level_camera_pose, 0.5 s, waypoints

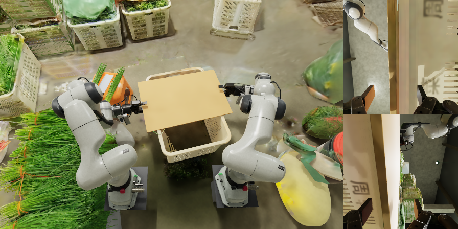R 345 1206 832, -100 -1 6, 1 -100 0, 70. L -167 1208 698, 98 0 21, 0 100 0, 72. Camera 1205, 0 89 46, 100 0 0
R586802458400499506501400500070 L458802424598500521500600500072

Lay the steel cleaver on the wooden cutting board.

R588803458400501507499400500076 L456802425597500523499600501076
